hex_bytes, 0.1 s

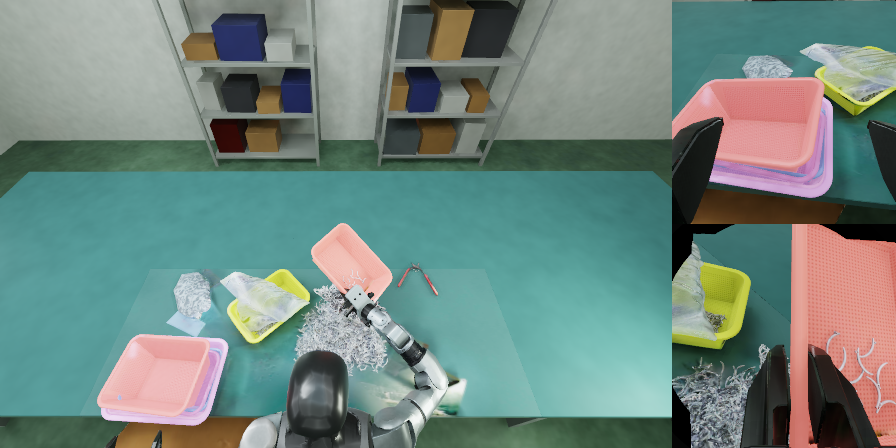R 25 863 459, -62 31 72, 71 -18 68, 9. L -421 763 66, -12 27 96, 99 6 10, 82. Camera 1082, 0 75 66, 100 0 0

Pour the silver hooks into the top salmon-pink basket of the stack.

8ED73788E91C8336A8FFF800800800800800800000
